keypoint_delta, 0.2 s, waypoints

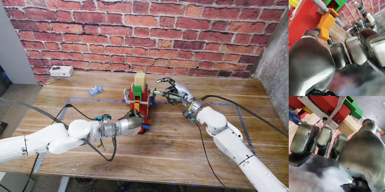R 59 599 597, -99 0 17, -17 -19 -97, 70, tips -9 -121 249, -6 -204 250, 12 -136 156, 36 -137 150, 50 -146 133. L -39 685 521, 15 23 96, 99 -2 -15, 19, tips -39 156 226, -39 187 225, -16 150 130, 6 152 125, 21 163 111. Camera 880, 0 74 68, 100 0 0

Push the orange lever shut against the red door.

R500500500502501504500499496t500500500i500501500m500500500r500500500 L496526498490500502505499499t499499501i500500500m500500500r500500500
